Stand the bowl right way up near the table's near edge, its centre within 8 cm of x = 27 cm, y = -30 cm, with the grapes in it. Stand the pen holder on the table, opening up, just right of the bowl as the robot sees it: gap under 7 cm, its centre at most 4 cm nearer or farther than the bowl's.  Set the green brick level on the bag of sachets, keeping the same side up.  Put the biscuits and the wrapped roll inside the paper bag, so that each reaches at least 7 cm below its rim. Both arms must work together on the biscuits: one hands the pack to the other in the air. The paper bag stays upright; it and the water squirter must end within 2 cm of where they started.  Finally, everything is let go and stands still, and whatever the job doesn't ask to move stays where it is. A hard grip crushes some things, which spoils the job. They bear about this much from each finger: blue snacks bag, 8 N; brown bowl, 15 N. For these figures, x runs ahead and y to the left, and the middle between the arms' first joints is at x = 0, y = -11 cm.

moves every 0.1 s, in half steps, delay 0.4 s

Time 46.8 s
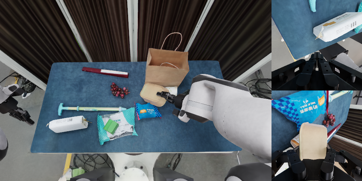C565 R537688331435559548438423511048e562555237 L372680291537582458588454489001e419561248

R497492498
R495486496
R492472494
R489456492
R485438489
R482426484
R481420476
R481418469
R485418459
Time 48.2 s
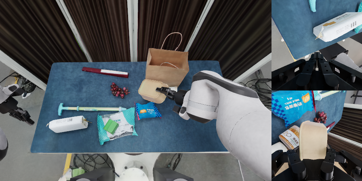C565 R533673331434557549439421509048e559551224 L372680291537582458588454489001e419561248

R496470458
R496486465
R496496472494500498500
R495500476494500498500
R495500479494500498500
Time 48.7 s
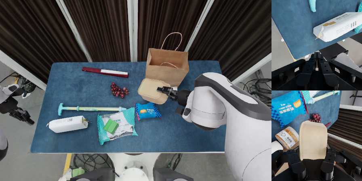C565 R533662326435557549439422509048e557550210 L372680291537582458588454489001e419561248

R495498479494500498500
R496496482
R499496487
R502496494
R504500498
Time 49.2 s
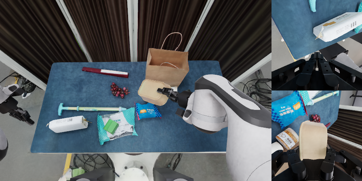C565 R533662324435558549439422511048e557550207 L372680291537582458588454489001e419561248

R504502501
R503504502
R503504502
R502502504
R502502504
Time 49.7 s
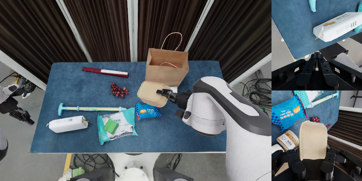C565 R532661322435559548438422512048e556550204 L372680291537582458588454489001e419561248

R500502503
hold
hold
hold
R503504500504494498500
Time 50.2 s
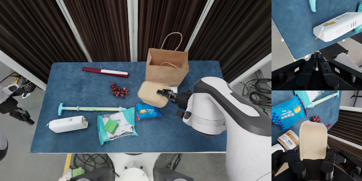C565 R533661322435559548438422512048e556550204 L372680291537582458588454489001e419561248

R508506496507490498500
R519510484516480495500
R529512474526470492500
R536514464532464491500
R542516459537460490500
R541514458537458490500
R538514458540458490500
R533512462540458490500
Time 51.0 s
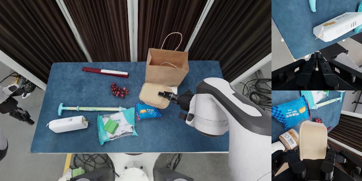C565 R536663319433559546433426498048e556550204 L372680291537582458588454489001e419561248

R529510464543458489500
R525508469543460489500
R523508472544460490500
R521506475544462490500
R518506476546462492500
